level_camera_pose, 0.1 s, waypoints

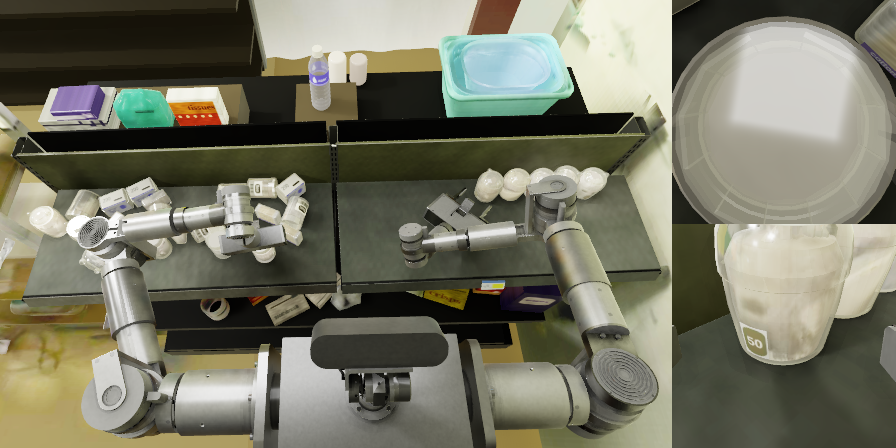R 380 1041 595, 67 25 70, 72 0 -69, 80. L -228 1016 452, -6 94 33, 98 0 19, 62. Camera 1086, -2 89 45, 100 2 0
R595760399567525570572500431080 L443754363494594533598500519062

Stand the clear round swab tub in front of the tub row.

R595760399566524571573500432079 L443754363494594534598500518057
